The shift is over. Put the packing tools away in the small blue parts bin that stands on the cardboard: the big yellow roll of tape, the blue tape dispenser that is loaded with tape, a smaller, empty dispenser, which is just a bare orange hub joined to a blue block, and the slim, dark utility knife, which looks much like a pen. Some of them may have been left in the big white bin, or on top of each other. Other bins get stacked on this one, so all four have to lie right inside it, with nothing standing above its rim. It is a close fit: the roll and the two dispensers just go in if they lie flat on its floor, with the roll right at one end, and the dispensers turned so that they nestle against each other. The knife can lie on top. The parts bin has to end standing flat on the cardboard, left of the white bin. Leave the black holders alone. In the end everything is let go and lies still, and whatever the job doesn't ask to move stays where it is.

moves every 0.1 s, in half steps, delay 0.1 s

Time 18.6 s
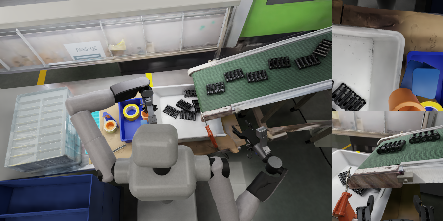C562 R596752363462524589592499539070e571756244 L464772390502600499403501476011e401681347

L384536501500490500490e440502455
L398550502500490500490e452510463
L413550501500492502490
L433544499500492500490
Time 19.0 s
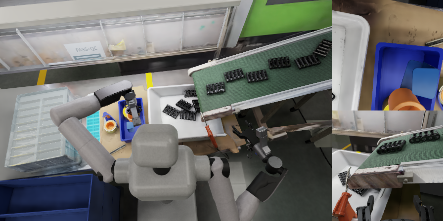C562 R596752363462524589592499539070e571756244 L443781391501600500405501470011e390683339

L456532497
L469520498
L486508501
L495502503
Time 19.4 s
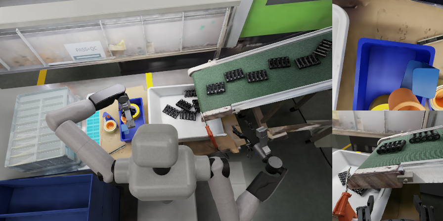C562 R596752363462524589592499539070e571756244 L437786390501600499405501468011e386686337

L499498504
L499498504
L499498504
L499498504
L499498504
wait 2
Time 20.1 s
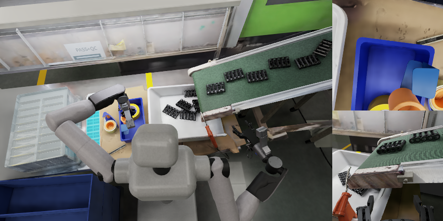C562 R596752363462524589592499539070e571756244 L437786390501600500405501468011e386687337

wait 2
L496520501499500504490
L494540501497500507490
L495558497495500505490
L497564496
L497564496e499548515
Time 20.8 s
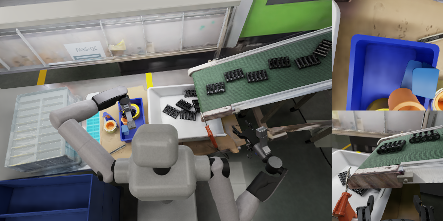C562 R596752363462524589592499539070e571756244 L436795391499600499405498468011e388691340

L499562494e494552511
L503554493
L501544494
L502530498
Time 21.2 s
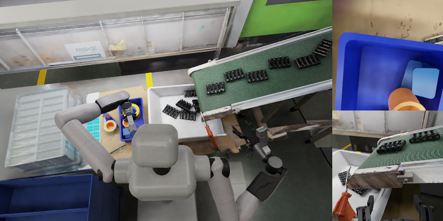C562 R596752363462524589592499539070e571756244 L436805391498600498405498468011e388697343

L499522496
L500512498e496516499
L500506498e495514497
hold
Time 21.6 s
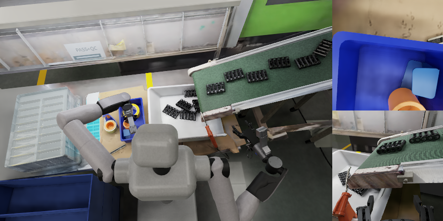C562 R596752363462524589592499539070e571756244 L436808391498600498405497468011e388700343

hold
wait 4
L498500500500500500514
L500500500500500500510
L500500500500500500508
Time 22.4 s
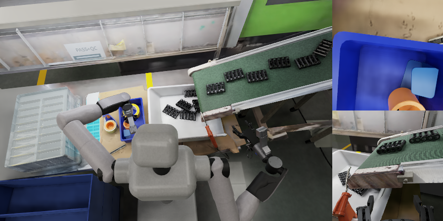C562 R596752363462524589592499539070e571756244 L436808391498600498405498468020e388700343

hold
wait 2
L500478498
L498456498
L482436504502490500500
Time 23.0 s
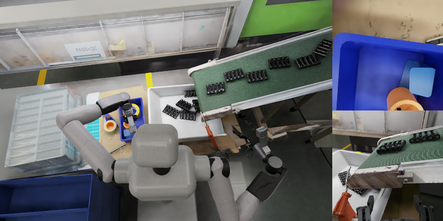C562 R596752363462524589592499539070e571756244 L435806390498600497405497468020e387699342

L464430505502480500500
L458452504502458498500
L464476505504440497500
L455492501502436500500
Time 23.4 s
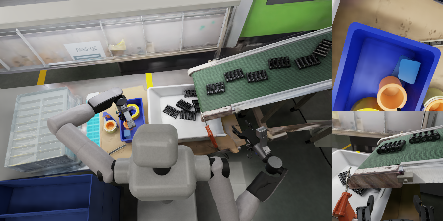C562 R596752363462524589592499539070e571756244 L429795391499600498415498447020e382696336

L447496499500436500500
L440500498500434500500
L439500500502434500500
L441500500502434500500
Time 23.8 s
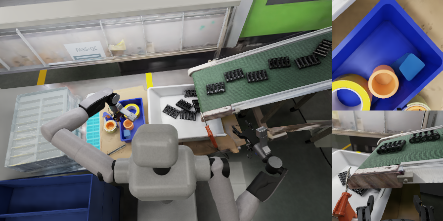C562 R596752363462524589592499539070e571756244 L418794391500600498450499414020e377697329

L443502501502434500500
L447502502502434500500
L451502502502434498500
L443508501500436498500
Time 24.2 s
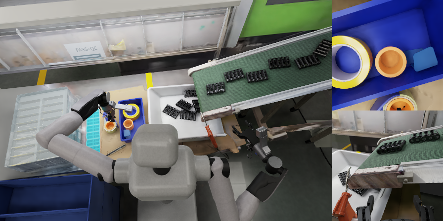C562 R596752363462524589592499539070e571756244 L406795391501600500502500400020e373699322

L431512502500438498500
L441514502500450500500
L457512500500460500500
L476508501500472500500
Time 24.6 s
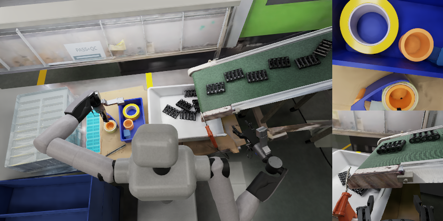C562 R596752363462524589592499539070e571756244 L396797391502600500536500407020e371701319

L482506500500480500500
L492502500500490500500
L496502499
hold
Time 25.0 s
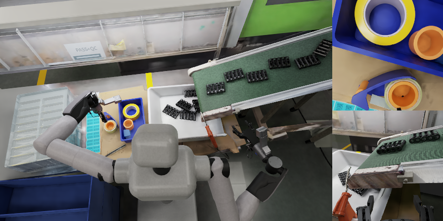C562 R596752363462524589592499539070e571756244 L393798392501600500547500412020e371702318

hold
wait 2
L507518505500500500513
L512536510500500500513
L512548508498502500508
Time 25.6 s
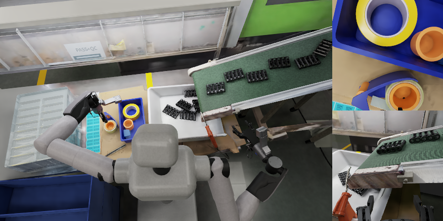C562 R596752363462524589592499539070e571756244 L393800392501600501547500412028e371703319

L509552506
L504546501
L504538499
L502526500
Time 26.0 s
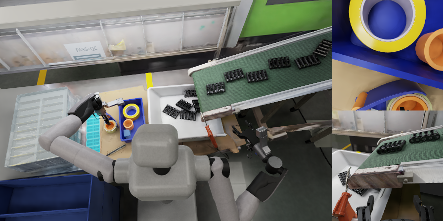C562 R596752363462524589592499539070e571756244 L395809393501600500547500412032e373706323

L502518500
L502508502
L502502502
L503500504
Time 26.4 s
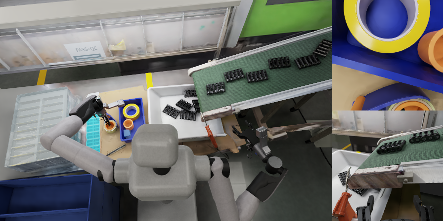C562 R596752363462524589592499539070e571756244 L395812393501600500547499412032e373707324

hold
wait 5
L500500500500500500468
L500500500500500500468
L500500500500500500480
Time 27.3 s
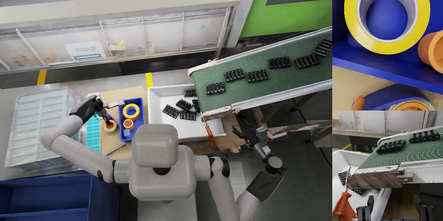C562 R596752363462524589592499539070e571756244 L395812393501600500547499412020e373707325

L500500500500500500480
L500500500500500500480
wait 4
L500478500
L500458500
L500420502
L498394500
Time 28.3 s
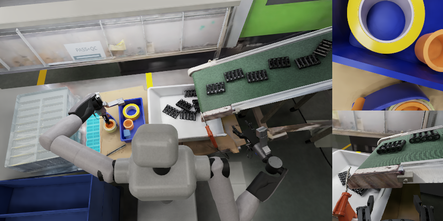C562 R596752363462524589592499539070e571756244 L395804392501600499547498412020e373704323

L523384502502504500490
L546388497502510500490
L585430489504526499490
L611468484504536499490
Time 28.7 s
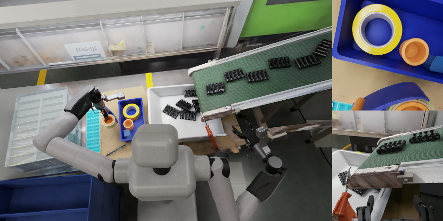C562 R596752363462524589592499539070e571756244 L404785392501600500539500408020e372698321

L625494475502540500490
L626502479502538502490
L620514476500536500490
L613518475500536500490
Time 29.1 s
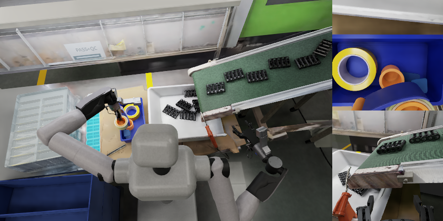C562 R596752363462524589592499539070e571756244 L429785387501600501514501401020e376696328

L591516477500528500490
L578514480500524500490
L553510489500516502490
L537506491498510500490
